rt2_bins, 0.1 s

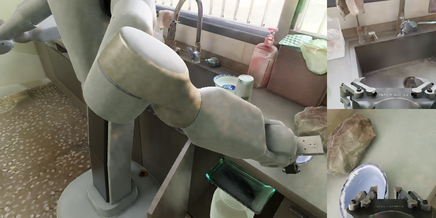R 263 -664 52, 71 -13 -69, -62 -58 -53, 32. L 311 330 138, 79 -24 -56, -30 -95 -2, 102. Camera -354 -729 596, 54 60 -59, 75 -67 0

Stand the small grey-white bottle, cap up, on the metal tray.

0 125 129 132 128 128 128 153 128 128 128 128 128 128 0
